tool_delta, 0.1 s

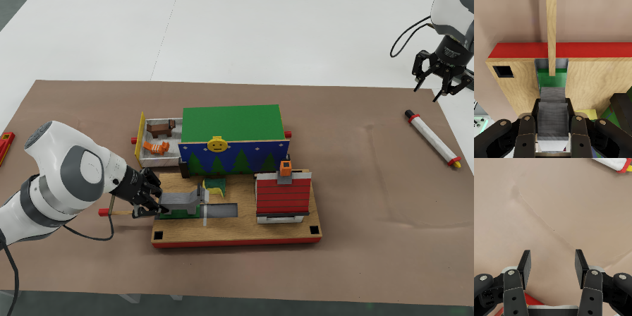R 509 563 608, 0 100 0, 68 -1 -74, 51. L -192 729 361, 50 86 2, -3 0 100, 33. Camera 827, 0 82 57, 100 0 0

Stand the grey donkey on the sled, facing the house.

R500500500500500500501 L504499506500497499467
